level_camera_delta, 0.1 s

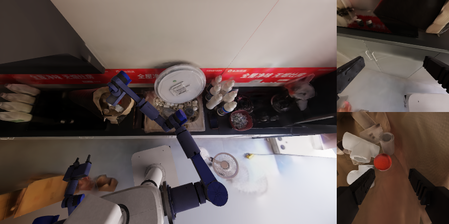R -350 727 331, -29 93 23, 54 -3 84, 48. L -675 936 -97, -21 53 82, 97 0 25, 82. Base. Head -28 47. Camera 1050, 0 96 29, 100 0 0

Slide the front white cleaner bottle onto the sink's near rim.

R525467487500500500499 L500500500 B500500500 E501500
